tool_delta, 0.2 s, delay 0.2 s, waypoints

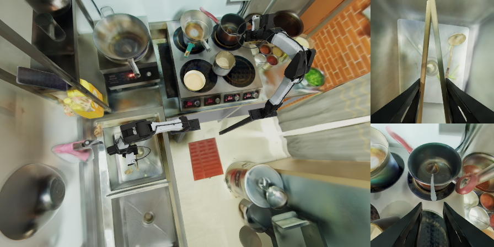R 502 769 835, -21 71 67, 95 -1 31, 40. L -286 1101 18, 9 95 -29, -95 -1 -31, 45. Camera 1288, 9 97 23, 100 -9 0

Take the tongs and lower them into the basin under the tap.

R503501524501502499500 L488504538499499499456
